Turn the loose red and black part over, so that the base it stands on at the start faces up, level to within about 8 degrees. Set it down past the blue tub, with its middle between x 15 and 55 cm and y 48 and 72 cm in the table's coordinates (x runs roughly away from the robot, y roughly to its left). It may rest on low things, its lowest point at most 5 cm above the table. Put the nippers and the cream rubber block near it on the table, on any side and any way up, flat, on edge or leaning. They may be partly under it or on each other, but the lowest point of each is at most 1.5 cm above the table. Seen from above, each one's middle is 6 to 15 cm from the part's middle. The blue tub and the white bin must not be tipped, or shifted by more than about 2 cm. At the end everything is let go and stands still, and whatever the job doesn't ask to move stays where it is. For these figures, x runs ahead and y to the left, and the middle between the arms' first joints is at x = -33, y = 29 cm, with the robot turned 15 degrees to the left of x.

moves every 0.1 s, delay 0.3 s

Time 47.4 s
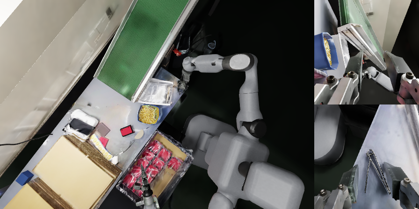C586 R546829299491585447401500516020e614700320 L471765167478493597517402497030e552720056

R500500499500500500489
R500500499500500500489
hold
hold
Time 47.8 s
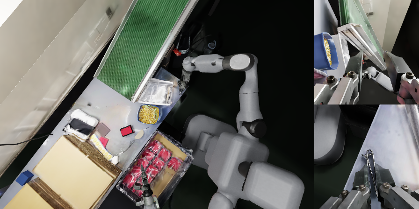C586 R546829298491585447401500516012e616699321 L471765167478493597517402497030e552720056

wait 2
R499477501500501500490
R499453501500503500490
R489439498500505502490
R484439493500506502490
R472447486500508502490
R463453481499509502490
R458459478500509502490
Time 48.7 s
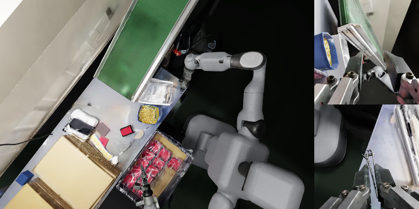C586 R546813298490585448402502522012e624695320 L471765167478493597517402497030e552720056

R456461477501510501490
R461469479500509501490
R466476482500507501490e487493498
R469481484501507501490
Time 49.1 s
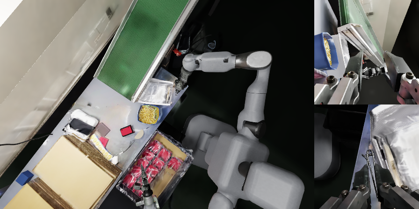C586 R530794290481585451408501539012e626690319 L471765167478493597517402497030e552720056

R479487487500504501490
R479491486500504500490
R473493485500507500490
R467490481500507500490
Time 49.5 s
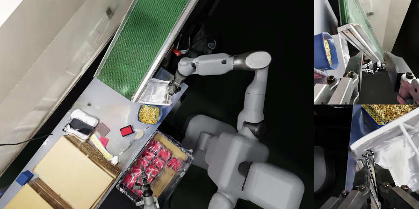C586 R519787285475585453412500547012e621687318 L471765167478493597517402497030e552720056

R479494487500504500490
R478499488501505500490
R472502485500508500490
R467501479500507500490
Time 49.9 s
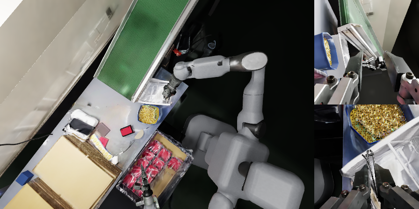C586 R509784279471585455417501555012e615685317 L471765167478493597517402497030e552720056

R478501486500504500490
R478503487500505500490
R472505486500508500490
R467506480500508500490
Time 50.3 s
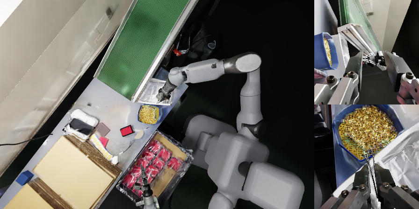C586 R498784273466585459423500564012e605684315 L471765167478493597517402497030e552720056

R478504486500504500490
R479505486500504500490
R471506485500508500490
R467507479500508500490e467496484
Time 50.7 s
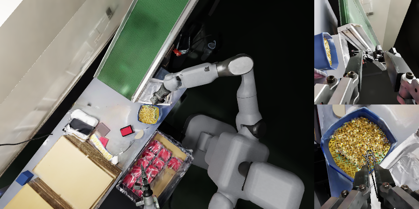C586 R488786269462585463430500571012e598684313 L471765167478493597517402497030e552720056

R478504485500504500490e476492486
R479505488501505500490
R471506488500508501490
R467507479500508500490
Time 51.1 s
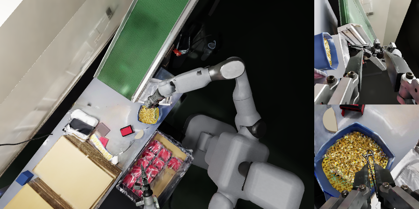C586 R477789262459585466437501578012e587684308 L471765167478493597517402497030e552720056

R478505485500505500490e475494482
R477505485500504501490e475493479
R472507489501507500490
R467508483500508500490
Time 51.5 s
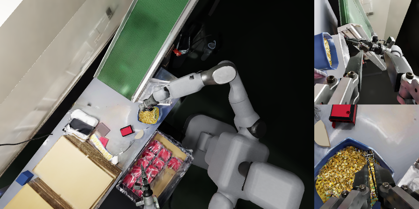C586 R467791256455584470446501584012e577685302 L471765167478493597517402497030e552720056

R478506486500505500490
R479510487500505500490e477502479
R473515487500507500490e473505475
R469520485501506500490
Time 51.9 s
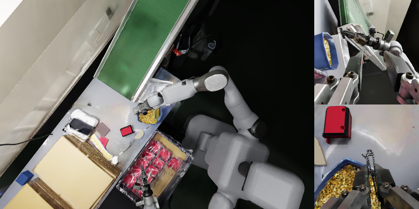C586 R458793253453585476454500589012e569685296 L471765167478493597517402497030e552720056

R480514490500504500490
R482516492500504500490
R478521492500505500490
R475528488500505500490
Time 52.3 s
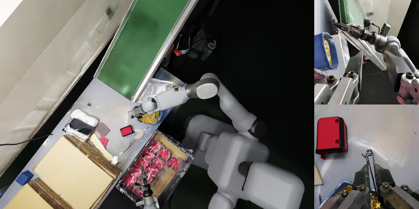C586 R448799248451585480462500593012e560688288 L471765167478493597517402497030e552720056

R484520491500503500490
R485520493499503500490
R480524494499504501490
R480530492500504501490
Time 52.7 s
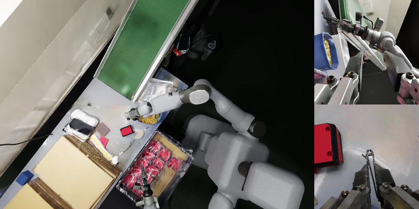C586 R441807246450585484468500595012e553696282 L471765167478493597517402497030e552720056

R487523492
R491519494499502500490
R492517496
R495518495
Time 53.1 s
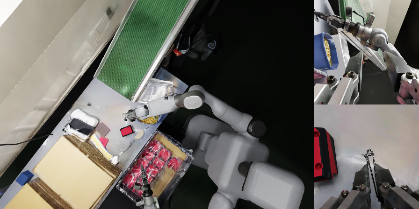C586 R434817245449585486473500596012e548705276 L471765167478493597517402497030e552720056

R496514496
R497511497
R497509497500501500490
R497508497e500512499
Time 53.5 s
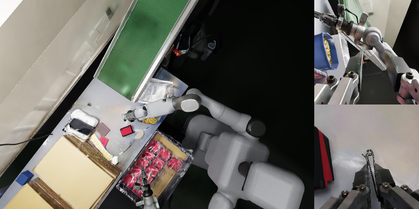C586 R432824244449585486475500597012e546711272 L471765167478493597517402497030e552720056

R497508497e500512500
R498507496
R498506498
R498505496
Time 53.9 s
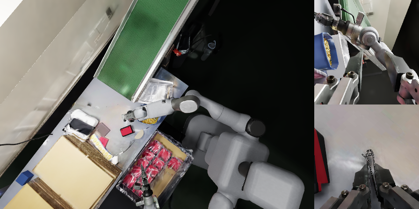C586 R431827243449585487475500597012e545715271 L471765167478493597517402497030e552720056

R498502496
R498500496
R498499497
R499500497
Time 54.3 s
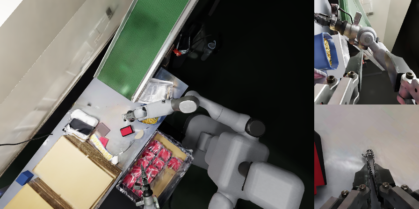C586 R431829244449585487476500597012e545717271 L471765167478493597517402497030e552720056

R499500496
R499500496
R499500497
R500500498
R500499498
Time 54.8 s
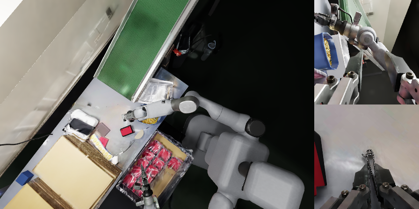C586 R431829244449585487476500597012e545717271 L471765167478493597517402497030e552720056

hold
hold
hold
hold
hold
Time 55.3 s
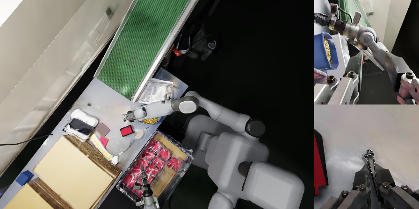C586 R431829243449585487475500597012e545717271 L471765167478493597517402497030e552720056

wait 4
R499500500500501500525
R500500500500501500525
R500501500500500500522
R501501500500499500508
hold
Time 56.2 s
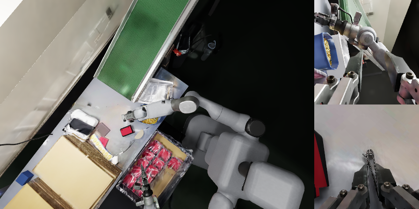C586 R430829243448585487476500597027e545717271 L471765167478493597517402497030e552720056

R501502501
hold
hold
R503484501
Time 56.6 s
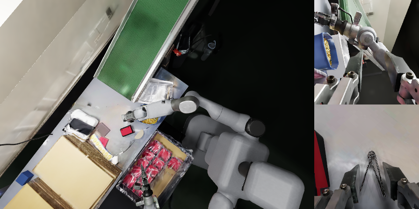C586 R430829243448585487476501597035e545716271 L471765167478493597517402497030e552720056

R506466502
R505452503
R505450502
R506452501
R506453501
R506453501
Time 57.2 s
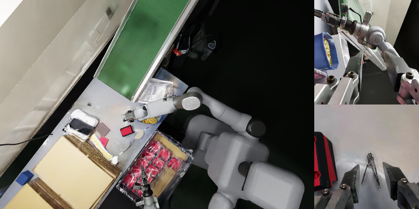C586 R433814244449585487476500597035e548706276 L471765167478493597517402497030e552720056

R506453501
R503470501
R500488501
R502501500
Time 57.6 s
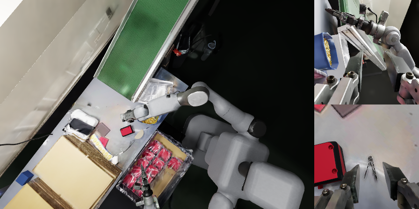C586 R435798244449585487476501597035e552696280 L471765167478493597517402497030e552720056

R502502500
hold
hold
hold
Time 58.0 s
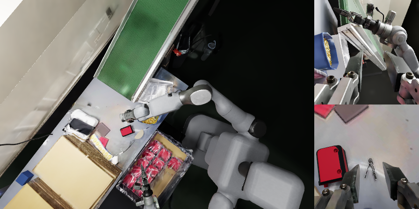C586 R435793244448584487475500597035e554692281 L471765167478493597517402497030e552720056

hold
hold
hold
hold
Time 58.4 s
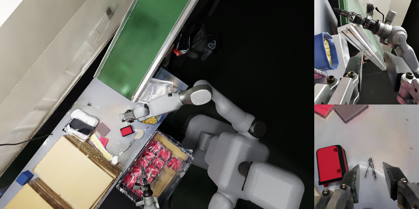C586 R435793244448585487475500597035e554692281 L471765167478493597517402497030e552720056

hold
hold
hold
hold
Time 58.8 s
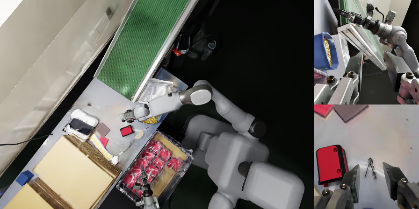C586 R435793244448585487475500597035e554692281 L471765167478493597517402497030e552720056

hold
hold
hold
hold
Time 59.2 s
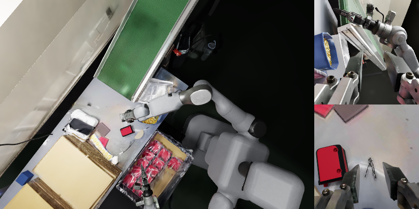C586 R435793244448585487475500597035e554692281 L471765167478493597517402497030e552720056

done
